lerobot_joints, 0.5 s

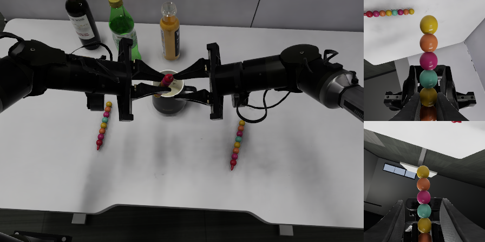R joints 23 108 -70 79 58 48, 323 23 222, 2 92 -39, -95 -10 -28, 34. L joints -16 86 -56 -73 52 -57, 307 59 251, 24 -84 -48, 95 10 30, 15. Camera 18 0 703, 43 3 -90, 7 -100 0
{"right_j1.pos": 23.0, "right_j2.pos": 107.8, "right_j3.pos": -70.4, "right_j4.pos": 79.2, "right_j5.pos": 57.6, "right_j6.pos": 47.7, "right_grip.pos": 35, "left_j1.pos": -16.2, "left_j2.pos": 86.2, "left_j3.pos": -56.2, "left_j4.pos": -72.7, "left_j5.pos": 51.8, "left_j6.pos": -57.1, "left_grip.pos": 15}

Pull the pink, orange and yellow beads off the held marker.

{"right_j1.pos": 28.3, "right_j2.pos": 113.1, "right_j3.pos": -72.5, "right_j4.pos": 85.6, "right_j5.pos": 54.1, "right_j6.pos": 43.3, "right_grip.pos": 33, "left_j1.pos": -16.2, "left_j2.pos": 86.2, "left_j3.pos": -56.2, "left_j4.pos": -72.8, "left_j5.pos": 51.8, "left_j6.pos": -57.1, "left_grip.pos": 0}
